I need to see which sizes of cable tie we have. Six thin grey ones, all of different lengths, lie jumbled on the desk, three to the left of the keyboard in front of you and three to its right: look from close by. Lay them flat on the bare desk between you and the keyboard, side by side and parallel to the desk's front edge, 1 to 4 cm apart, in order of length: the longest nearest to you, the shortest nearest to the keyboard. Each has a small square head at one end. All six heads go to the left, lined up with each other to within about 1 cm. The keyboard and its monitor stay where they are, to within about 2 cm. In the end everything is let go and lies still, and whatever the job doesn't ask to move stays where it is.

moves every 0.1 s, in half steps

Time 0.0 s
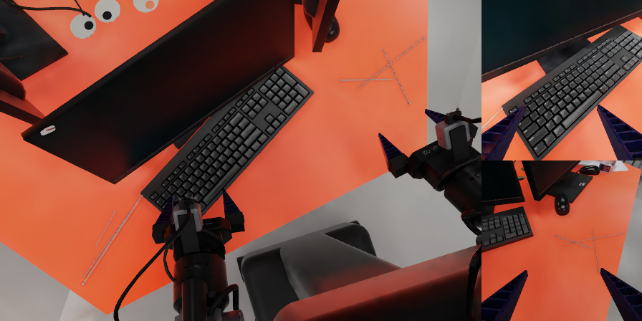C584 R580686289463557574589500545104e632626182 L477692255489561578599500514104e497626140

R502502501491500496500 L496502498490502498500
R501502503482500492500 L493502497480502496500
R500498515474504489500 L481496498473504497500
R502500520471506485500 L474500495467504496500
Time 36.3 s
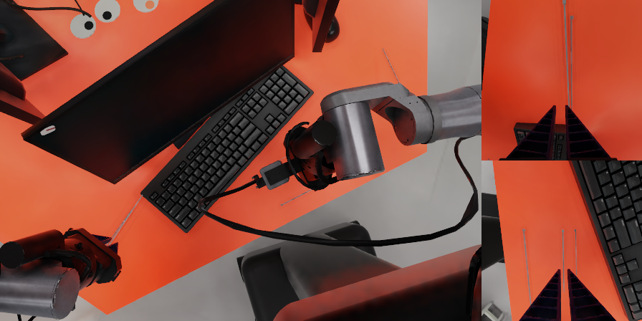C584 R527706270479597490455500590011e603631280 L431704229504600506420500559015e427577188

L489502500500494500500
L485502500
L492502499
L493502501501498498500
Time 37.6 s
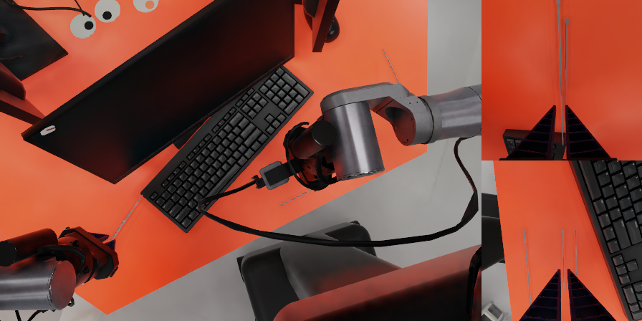C584 R527705269479597490455500589011e603631280 L428710229505600508417500556015e426582189

L497538497
L496524498
L497516497
L497510497
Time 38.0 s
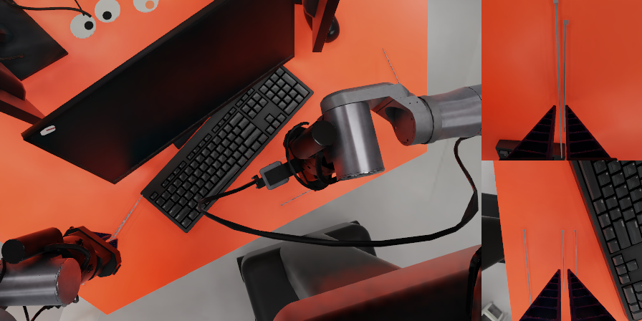C584 R527705269479597490455500589011e603631280 L428715229505600508417500556015e426586190

L501508498
L499504497500500500485
L499502497500500500485
hold
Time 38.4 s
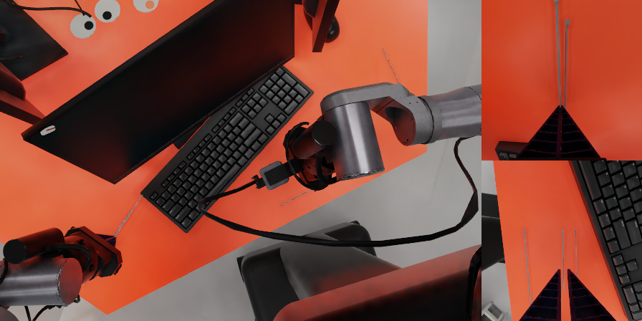C584 R527705269479597490455500589011e603631280 L428716229505600508417500556001e426587190

hold
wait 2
L498492499
L498484499
L506468501
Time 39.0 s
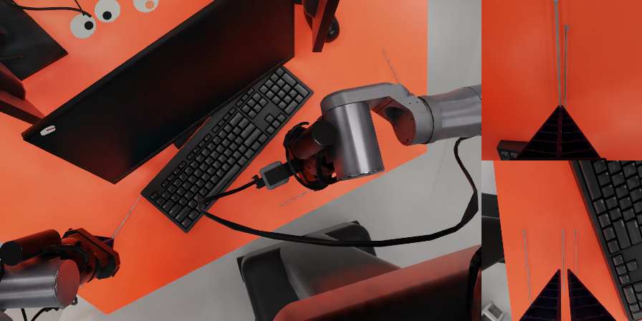C584 R527705269479597490455500589011e603631280 L428713228505600507417500556001e426584190

L514456504
L523448503
L531448503
L524470504
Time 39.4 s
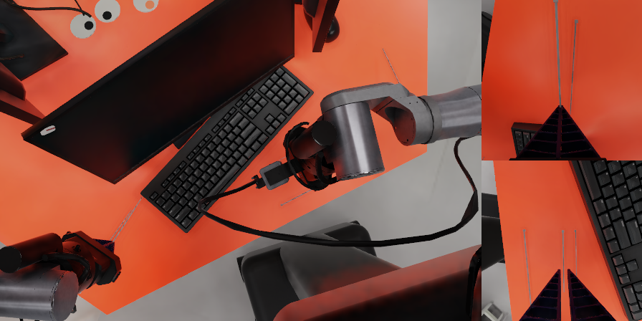C584 R527705269479597490455500589011e603631280 L431705228505600507417500555001e427577188

L513490506
L505498504
L500498504
L500498504
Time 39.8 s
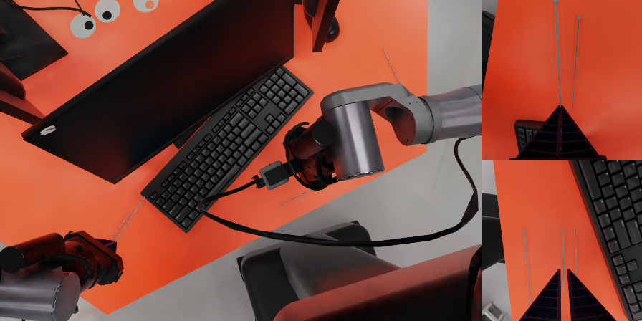C584 R527705269479597490455500589011e603631280 L433704228505600507417500556001e427576188

L500498504
L500498504
L500498504
L500498504
L500498504
L500498504
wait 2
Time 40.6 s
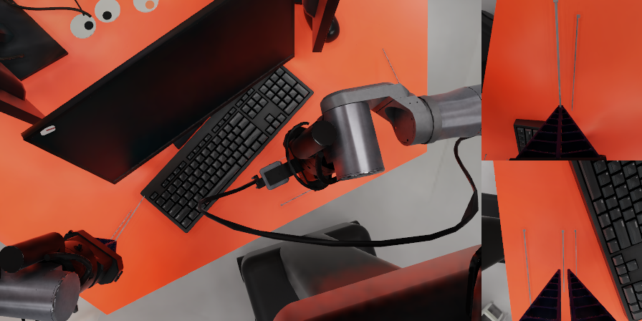C584 R527705269479597490455500589011e603631280 L432704228505600507417500556001e427576188

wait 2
R521500518501512498500 L530500500499504502500
R542500534502522496500 L560500502499508502500
R554502546502524495500 L581500505499510497500
R552500545500524496500 L578500506499510497500
